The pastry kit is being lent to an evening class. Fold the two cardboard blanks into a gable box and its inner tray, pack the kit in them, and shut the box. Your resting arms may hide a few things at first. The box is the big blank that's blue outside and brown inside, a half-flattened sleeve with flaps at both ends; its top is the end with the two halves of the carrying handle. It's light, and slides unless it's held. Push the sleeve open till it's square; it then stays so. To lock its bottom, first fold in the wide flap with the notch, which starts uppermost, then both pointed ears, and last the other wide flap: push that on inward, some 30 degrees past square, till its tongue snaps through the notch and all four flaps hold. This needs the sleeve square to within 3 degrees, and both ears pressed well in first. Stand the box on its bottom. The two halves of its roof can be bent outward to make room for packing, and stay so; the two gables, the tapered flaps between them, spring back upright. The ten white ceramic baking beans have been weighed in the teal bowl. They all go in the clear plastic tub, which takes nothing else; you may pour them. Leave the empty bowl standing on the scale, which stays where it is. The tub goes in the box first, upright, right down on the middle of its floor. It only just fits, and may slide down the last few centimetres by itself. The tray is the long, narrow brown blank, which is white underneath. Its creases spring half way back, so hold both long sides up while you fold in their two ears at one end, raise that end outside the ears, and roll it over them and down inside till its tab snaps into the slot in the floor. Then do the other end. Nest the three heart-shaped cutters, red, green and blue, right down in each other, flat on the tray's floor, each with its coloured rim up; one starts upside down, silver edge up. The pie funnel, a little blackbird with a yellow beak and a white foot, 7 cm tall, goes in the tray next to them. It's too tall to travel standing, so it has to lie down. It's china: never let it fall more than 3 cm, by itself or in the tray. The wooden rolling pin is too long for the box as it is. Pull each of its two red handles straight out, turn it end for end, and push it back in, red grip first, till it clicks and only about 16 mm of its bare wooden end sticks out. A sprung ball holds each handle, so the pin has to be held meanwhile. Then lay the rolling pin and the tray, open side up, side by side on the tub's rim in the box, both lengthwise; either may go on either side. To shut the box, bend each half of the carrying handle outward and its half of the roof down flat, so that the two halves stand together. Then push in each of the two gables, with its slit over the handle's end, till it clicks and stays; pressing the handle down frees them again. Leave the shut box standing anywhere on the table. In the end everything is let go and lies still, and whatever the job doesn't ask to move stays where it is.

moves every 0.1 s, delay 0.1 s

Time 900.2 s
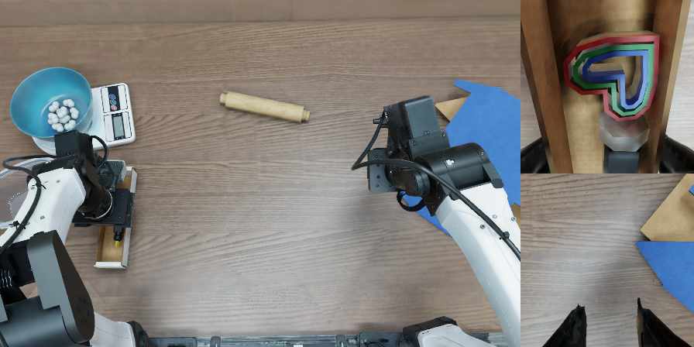C569 R551680322498593537600501505029 L420718308500600503600500498054

L500509493497498499500
L500505496
L500502499499499500526
L500501500500500500526
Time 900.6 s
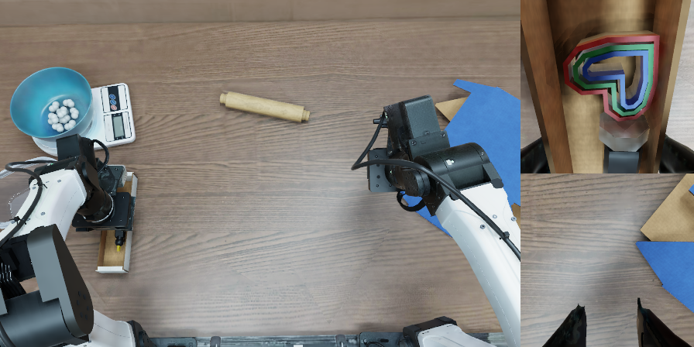C569 R551680322498593537600501505029 L420720306501600500600499500060

L500501500500500500514
hold
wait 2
L500478500
L500455500
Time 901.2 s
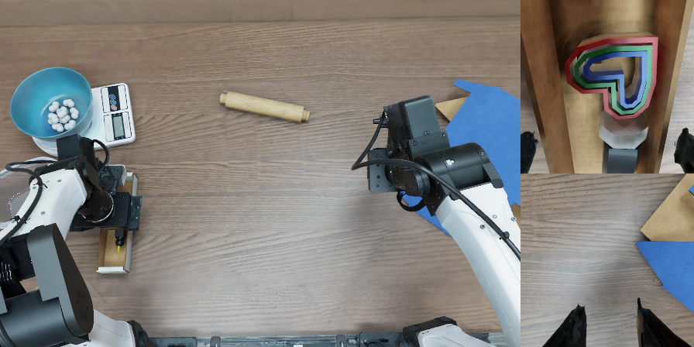C569 R551680322498593537600501505029 L420720306501600499600499500079

L498457506503500501500
L494468516509500503500
L496483510506500502500
L498489505503500501500
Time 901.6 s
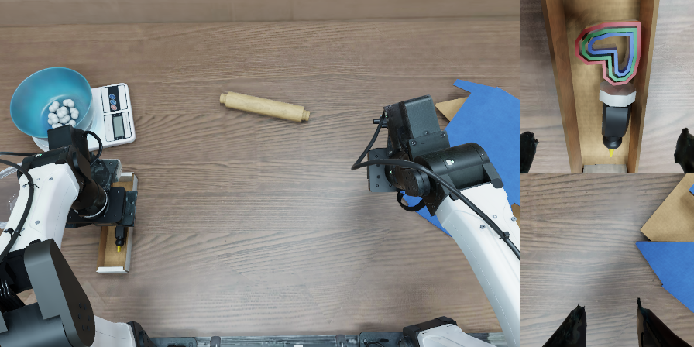C569 R551680322498593537600501505029 L420712306502600498600498500079

L498489505503500501500
L498489506503500501500
L498490506503500502500
L498492505503500501500
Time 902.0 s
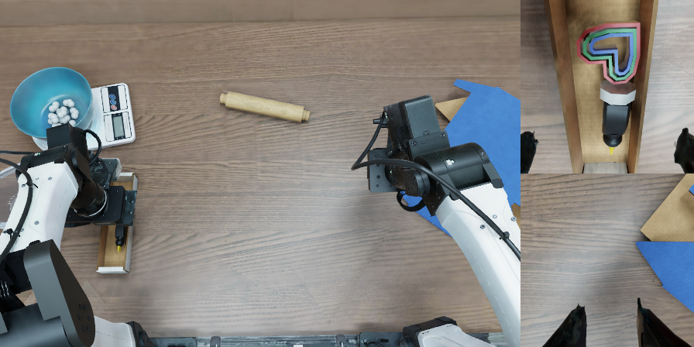C569 R551680322498593537600501505029 L420710306502600498600498500079

L499496502
hold
hold
hold
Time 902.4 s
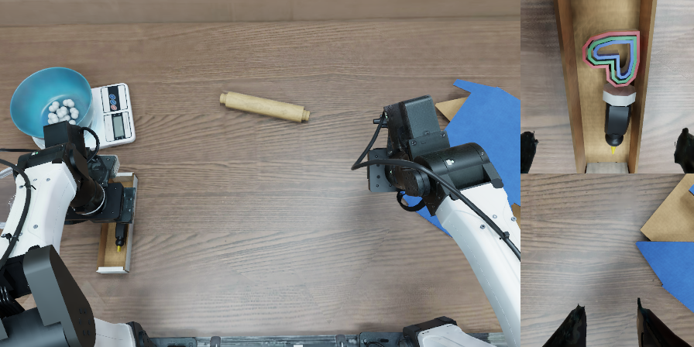C569 R551680322498593537600501505029 L420709307501600500600499500079

L499475502502500501500
L498450503504500502500
L487440516511497502500
L478446526516495501500
L473474528515494499495
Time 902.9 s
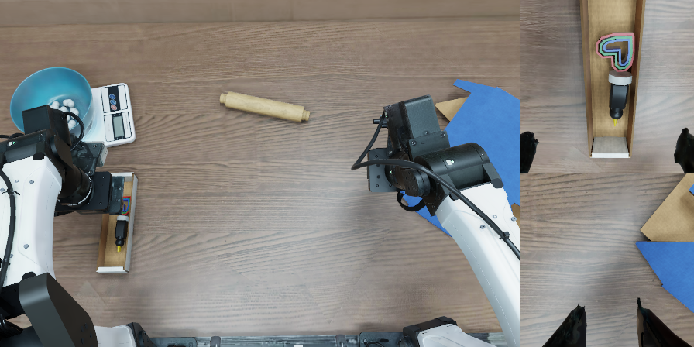C569 R551680322498593537600501505029 L417693309499600507600501503079

L475495529513494496495
L479507528511496495495
L479510531512496494494
L478510532513496494494
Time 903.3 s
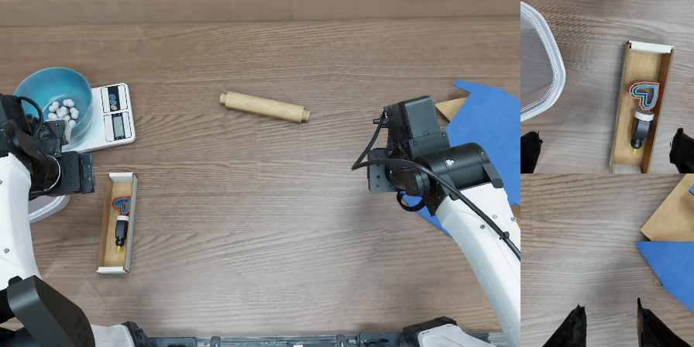C569 R551680322498593537600501505029 L407688318497597523599500513073

L480508530512497494500
L479508531513496494494
L478508534514496494495
L480509531513495494500
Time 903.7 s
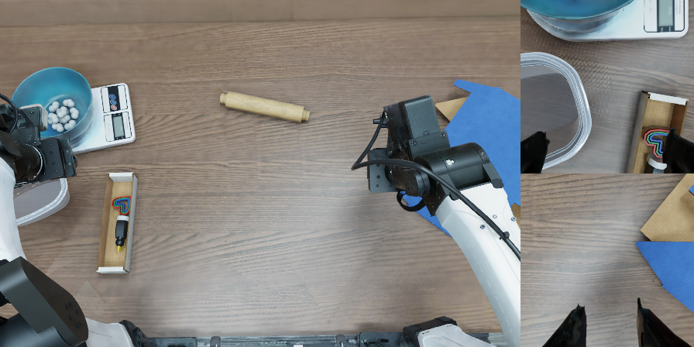C569 R551680322498593537600501505029 L398688328497592539598496519065

L480510531513495493494
L478510533514494493495
L479510531513494492500
L480511530513494492495
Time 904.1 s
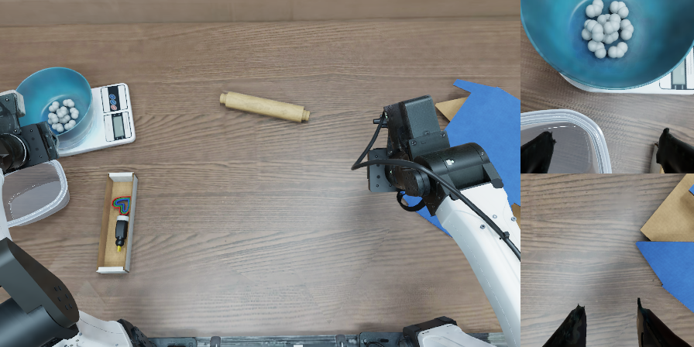C569 R551680322498593537600501505029 L388688338494584554596491525059

L478510532514494492495
L480510530513495492500
L479512530513495492494
L480511530513495492495
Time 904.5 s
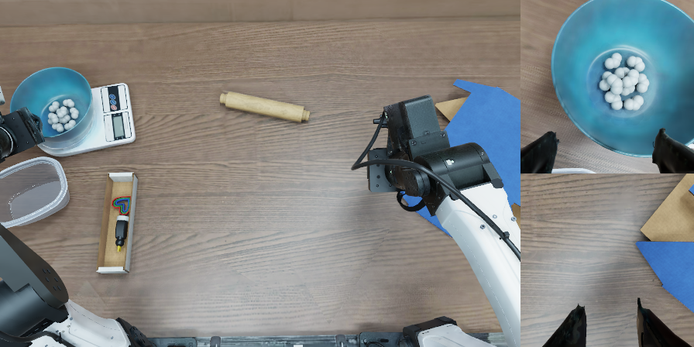C569 R551680322498593537600501505029 L379688348491573567594484530053

L482511528512495492500
L489513520508496492500
L492512517506497493495
L493511517506498494495
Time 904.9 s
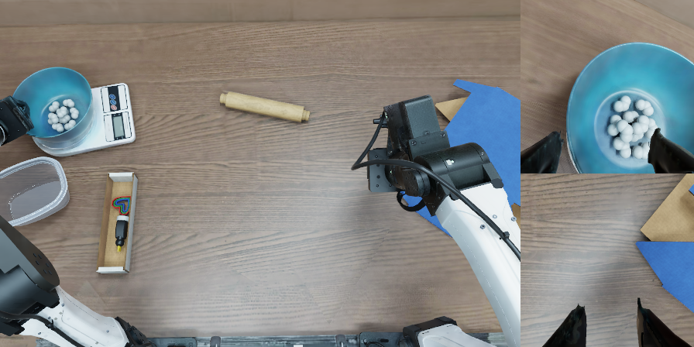C569 R551680322498593537600501505029 L373689355489564576591476533048

L493510517506499495500
L494512515505499495500
L495513512504499495500
L496513511504499495500
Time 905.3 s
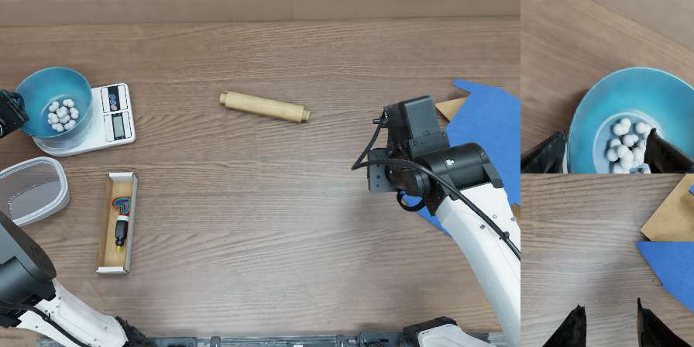C569 R551680322498593537600501505029 L370688360488559580590473534045

L496513511503500496500
L496513511503500496500
L496513510503500496500
L498513508502500496500
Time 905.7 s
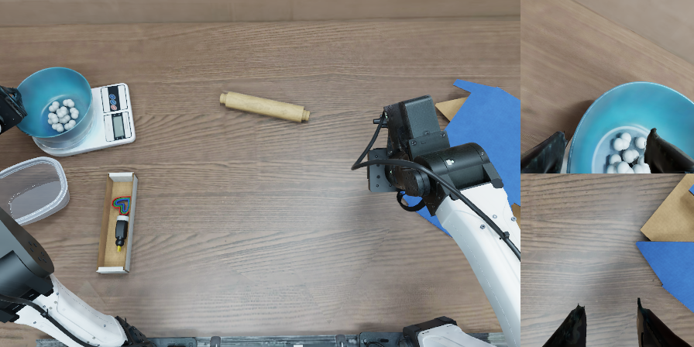C569 R551680322498593537600501505029 L368688362487555582589470534045

L500513505500501497500
L501513504
L501513504
L501514504
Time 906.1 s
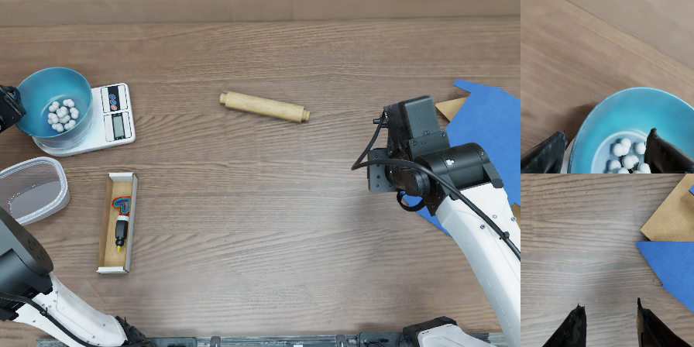C569 R551680322498593537600501505029 L367688363487554583588469535045

L501513504
L501512503
L501506502
L501501502
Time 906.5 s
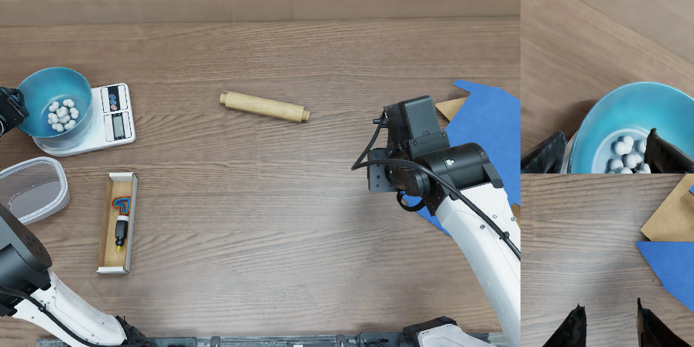C569 R551680322498593537600501505029 L368691364488555583588467534045

hold
hold
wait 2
L494512498
L488523495499500499500
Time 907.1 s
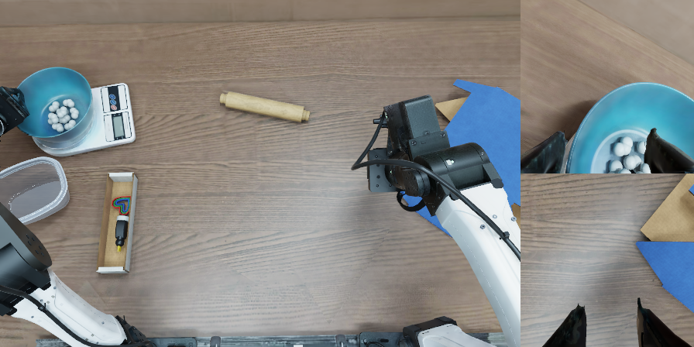C569 R551680322498593537600501505029 L368691364489554583588467533045

L494533493497500497500
L502535494496501497500
L508524496497501499500
L507520495498501500500
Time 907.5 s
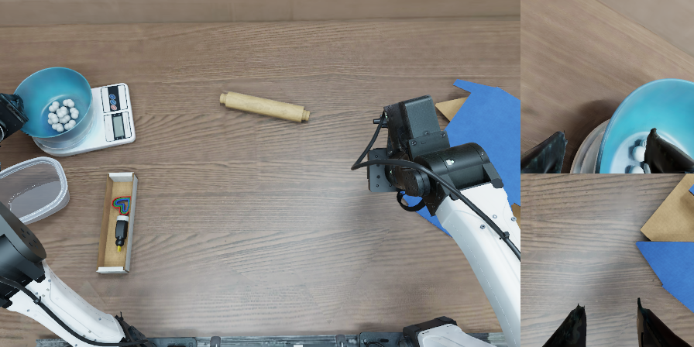C569 R551680322498593537600501505029 L364698364488554583588466534045

L505517496499500500500
L506516495
L507517494497500499500
L507516494497500499500
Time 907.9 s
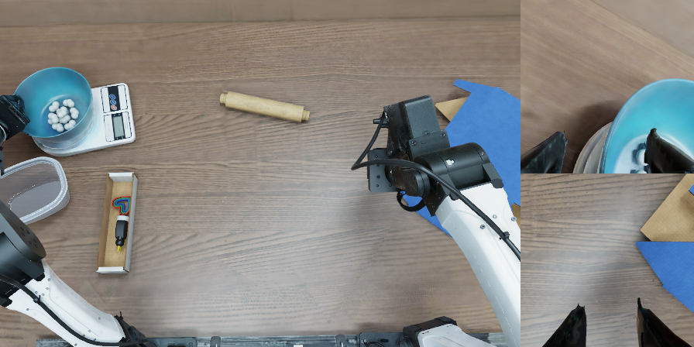C569 R551680322498593537600501505029 L364699364487552584588467534045

L506515494497500498500
L507515494496500498500
L505511496497500499500
L504507497
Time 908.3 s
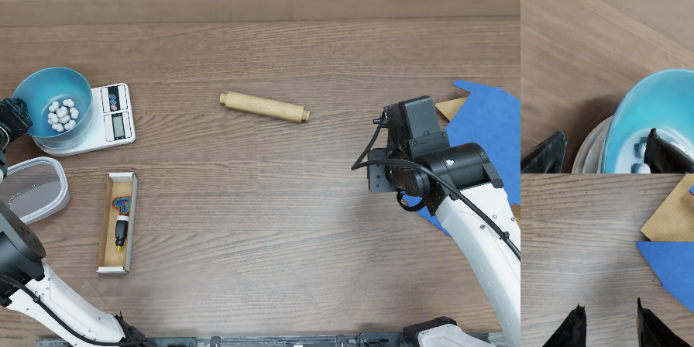C569 R551680322498593537600501505029 L365701363488553584588467534045

L503505499
L502502500
hold
L499500500500500500460
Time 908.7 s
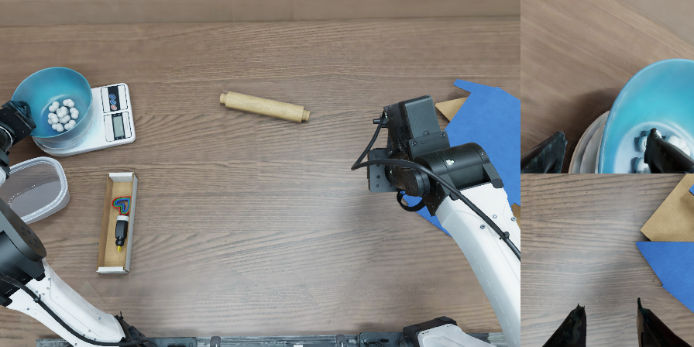C569 R551680322498593537600501505029 L366702363488554583588467534045

L499500499500500500460
L499500500500500500479
L499499500500500500491
L499499500500500500492
